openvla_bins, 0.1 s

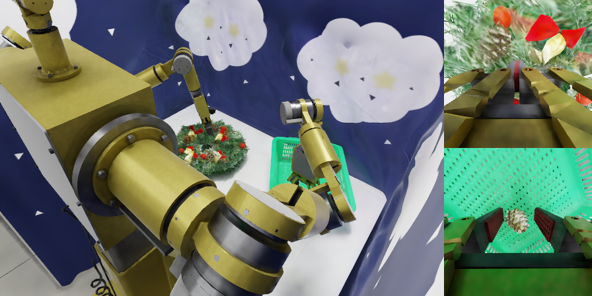R 282 170 1001, 6 80 60, 67 41 -62, 51. L -49 -60 1224, 25 77 58, 28 52 -81, 0. Camera 813, 0 -76 -65

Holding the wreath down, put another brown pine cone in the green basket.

129 126 125 128 128 128 163 128 128 128 128 128 128 0
